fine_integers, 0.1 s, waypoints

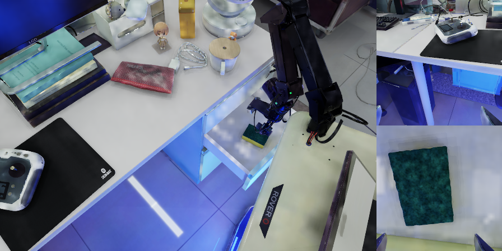R 130 -390 -219, 9 -1 -100, -20 -98 -1, 71. L 235 301 121, 98 5 -19, 4 -100 -8, 87. Camera 141 270 724, 24 -47 -85, -89 -46 0
13000,-39019,-21907,31234,-3081,1373,7111,23495,30073,12086,-23619,293,-19446,8720

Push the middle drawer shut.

6718,-41225,-15090,30056,-9664,1387,7028,23496,30073,12099,-23614,295,-19451,8720
